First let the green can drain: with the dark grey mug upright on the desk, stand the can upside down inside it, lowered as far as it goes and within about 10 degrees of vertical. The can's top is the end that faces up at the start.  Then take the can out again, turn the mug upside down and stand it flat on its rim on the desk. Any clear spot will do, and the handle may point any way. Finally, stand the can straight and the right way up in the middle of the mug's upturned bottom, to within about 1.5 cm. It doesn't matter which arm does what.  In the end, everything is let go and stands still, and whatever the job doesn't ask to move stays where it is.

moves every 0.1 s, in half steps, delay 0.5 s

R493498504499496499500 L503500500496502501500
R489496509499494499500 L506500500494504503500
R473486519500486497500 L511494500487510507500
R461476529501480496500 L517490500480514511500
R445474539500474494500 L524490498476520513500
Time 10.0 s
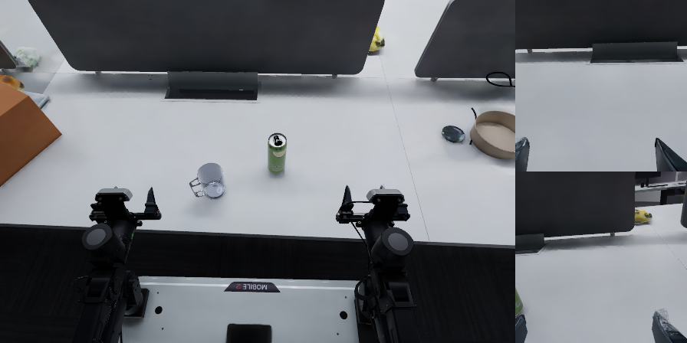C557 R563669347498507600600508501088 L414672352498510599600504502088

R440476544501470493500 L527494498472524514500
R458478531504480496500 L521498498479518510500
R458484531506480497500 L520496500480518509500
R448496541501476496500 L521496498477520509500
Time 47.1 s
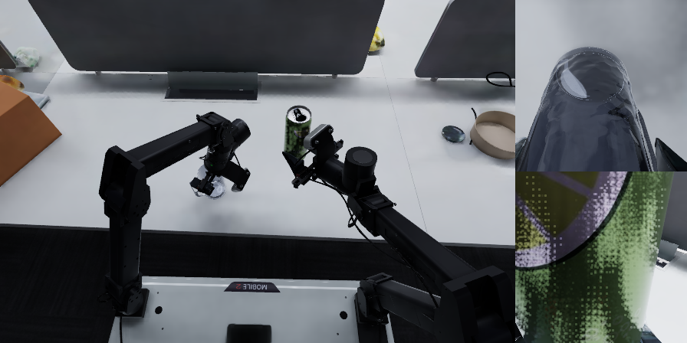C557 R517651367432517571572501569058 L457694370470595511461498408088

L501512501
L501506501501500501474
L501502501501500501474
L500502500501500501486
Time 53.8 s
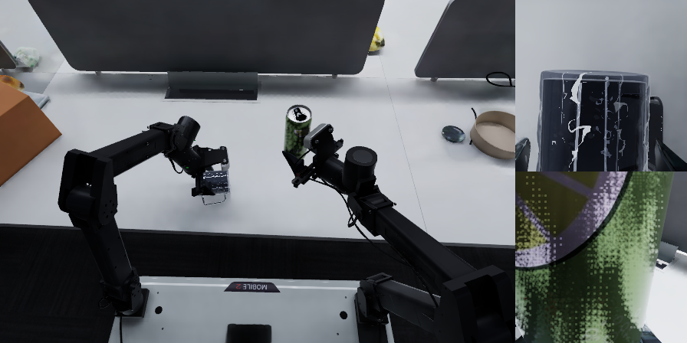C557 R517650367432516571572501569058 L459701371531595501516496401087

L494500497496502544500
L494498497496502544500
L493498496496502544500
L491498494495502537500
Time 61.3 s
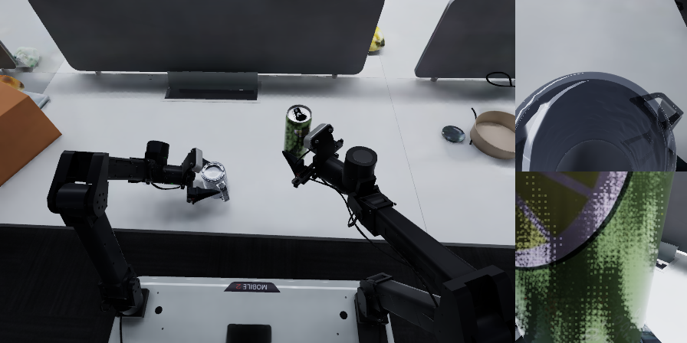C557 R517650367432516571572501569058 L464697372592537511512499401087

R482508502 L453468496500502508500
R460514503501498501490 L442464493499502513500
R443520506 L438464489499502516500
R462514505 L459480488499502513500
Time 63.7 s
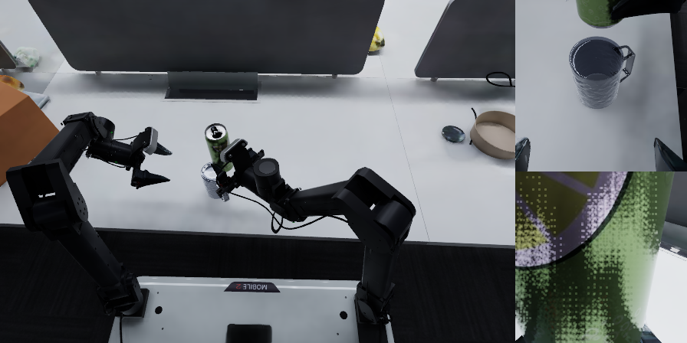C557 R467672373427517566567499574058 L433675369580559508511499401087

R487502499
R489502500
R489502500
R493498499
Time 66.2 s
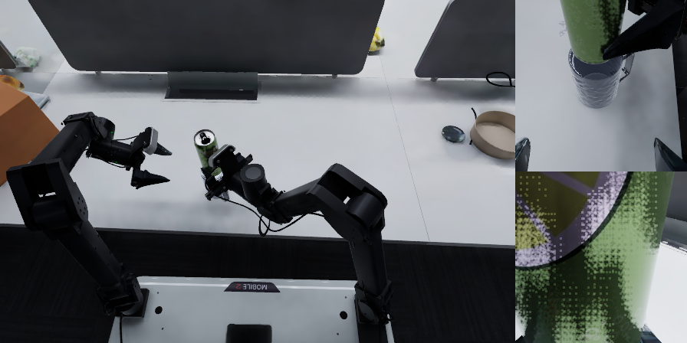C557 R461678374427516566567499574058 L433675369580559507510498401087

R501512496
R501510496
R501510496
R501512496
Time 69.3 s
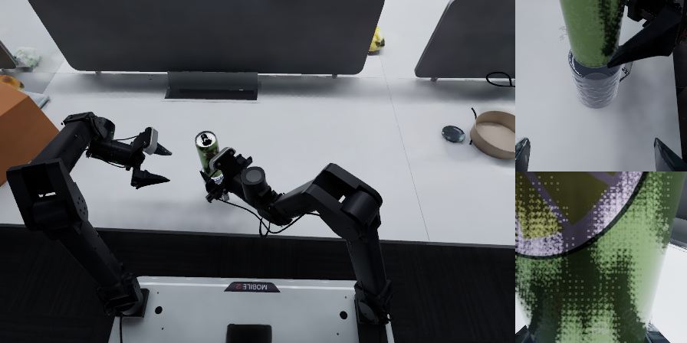C557 R460679373426516565566499575083 L433675369580559507510498401087

R507496499
R513494493
R527486481499502499500
R537474471
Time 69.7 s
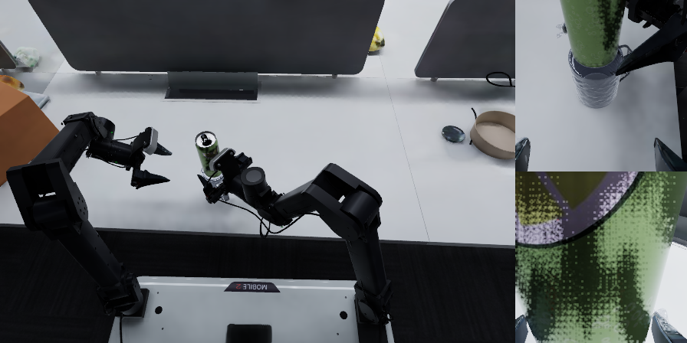C557 R460680373426516565566499575087 L433675369580559507510498401087

R541474467499502499500
R539480469
R534486474497500497500
R527490479
R522492483
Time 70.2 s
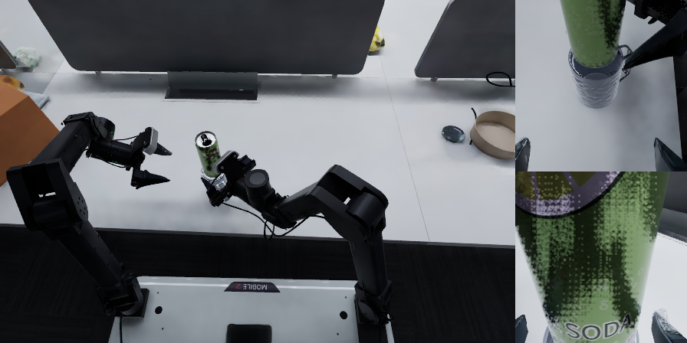C557 R466678369426517565566499575087 L433675369580559507510498401087

R520492486497502497500
R515494490
R513496490
R510498493
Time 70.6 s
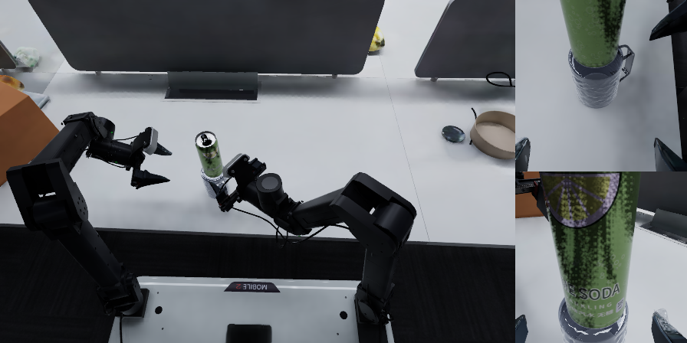C557 R471675364426519565566499575087 L433675369580559507510498401087

R510494493
R513494493
R513496493
R508498497
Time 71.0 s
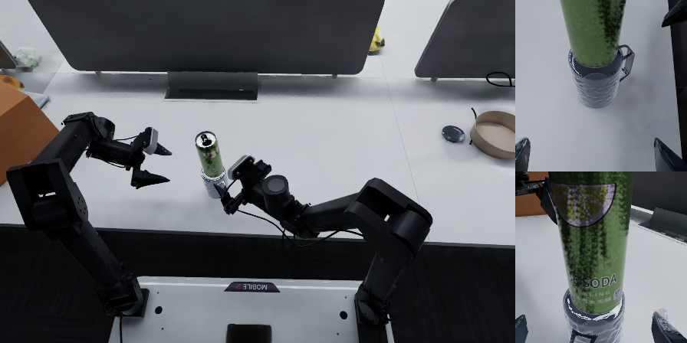C557 R474674361426520564566499576087 L433675369580559507510498401087

hold
hold
hold
hold
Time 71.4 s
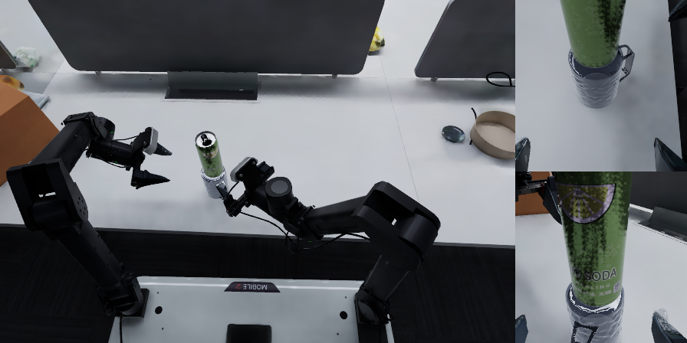C557 R476673360426520564565499576087 L433675369580559507510498401087

hold
hold
hold
hold
hold
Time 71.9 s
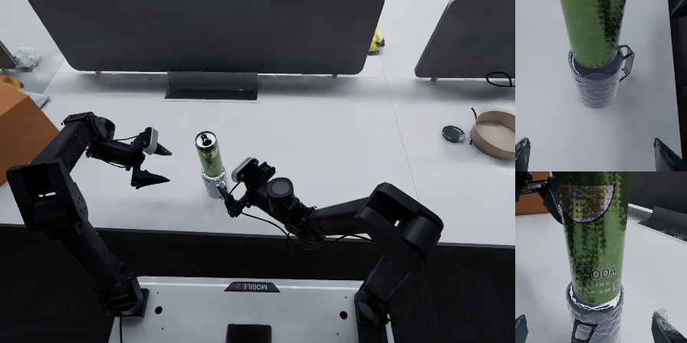C557 R476673360426520565566499575087 L433675369580559507510498401087

hold
hold
hold
hold
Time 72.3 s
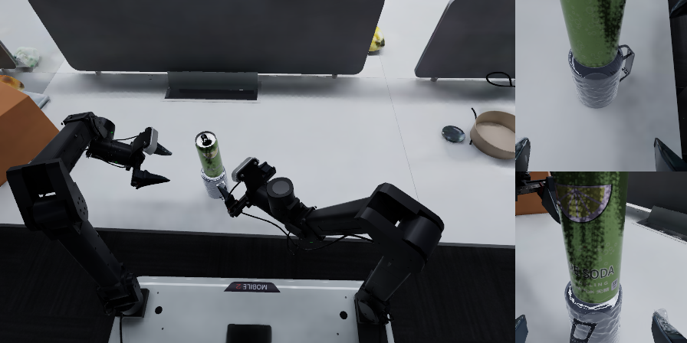C557 R477673360427520565566499575087 L433675369580559507510498401087

done
